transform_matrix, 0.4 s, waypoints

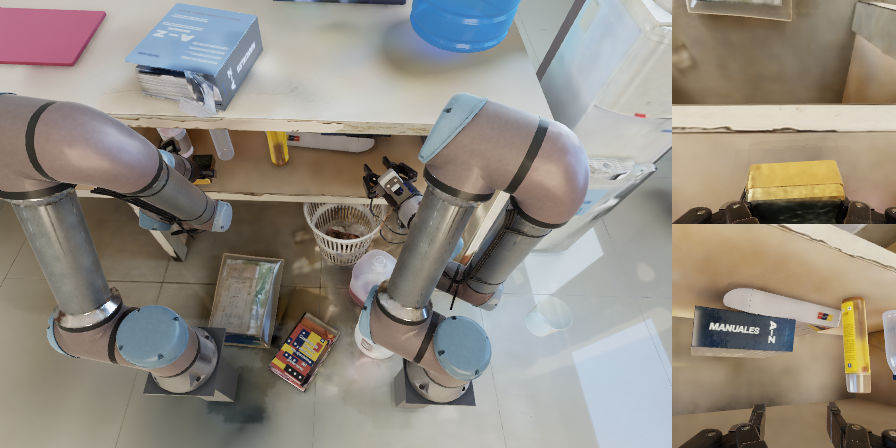R 460 -146 609, 88 45 -17, -46 89 0, 52. L 555 386 426, 58 0 -81, 0 100 0, 60. Camera -198 -49 1362, 53 0 -85, 3 -100 2
right matrix: -0.151 -0.455 0.877 0.460 -0.078 0.890 0.449 -0.146 -0.985 -0.001 -0.170 0.609; gripper: 0.052
left matrix: -0.814 -0.001 0.581 0.555 0.002 1.000 0.004 0.386 -0.581 0.005 -0.814 0.426; gripper: 0.060

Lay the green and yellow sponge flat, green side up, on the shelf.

right matrix: -0.151 -0.454 0.878 0.460 -0.079 0.891 0.448 -0.146 -0.985 -0.002 -0.170 0.609
left matrix: -0.813 0.000 0.582 0.555 0.002 1.000 0.002 0.385 -0.582 0.003 -0.813 0.404; gripper: 0.022
